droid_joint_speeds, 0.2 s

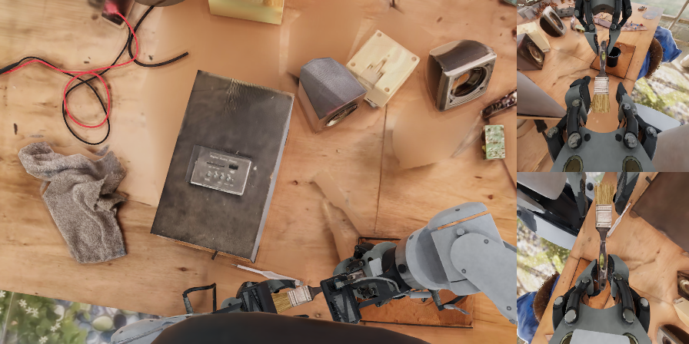R joints -30 -28 6 -119 -51 -56 34, 220 -119 139, -26 47 -85, 88 48 0, 17. L joints 120 -69 -58 -116 103 -21 0, 174 -42 133, 46 -82 -34, -87 -49 0, 43. Camera 207 21 1054, 17 3 -98, 16 -99 0

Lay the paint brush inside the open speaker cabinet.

[0.00, 0.01, -0.01, -0.01, 0.01, 0.01, 0.00, 1.00, 0.00, 0.00, 0.01, 0.00, 0.02, 0.01, 0.00, 1.00]
